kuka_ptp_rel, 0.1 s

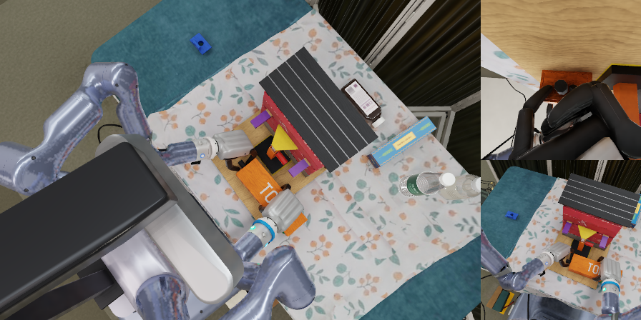R joints 81 -101 -8 -109 1 91 -16, 356 -94 46, -1 58 -82, 100 3 1, 76, tips -36 49 130, -36 140 138, -33 84 80, -50 84 71, -68 90 65. L joints -60 -99 -6 -103 21 70 32, 347 36 35, -14 -81 -57, 99 -11 -10, 22, tips 46 68 128, 50 114 134, 39 83 80, 54 85 69, 70 91 59. Camera 247 -77 1108, 10 12 -99, 78 -62 0

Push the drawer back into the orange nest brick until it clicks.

R: GRIP(29.9)
L: PTP_REL {A1 -0.17, A2 -0.18, A3 -0.11, A4 0.07, A5 -0.18, A6 0.13, A7 0.09}
L: GRIP(29.9)
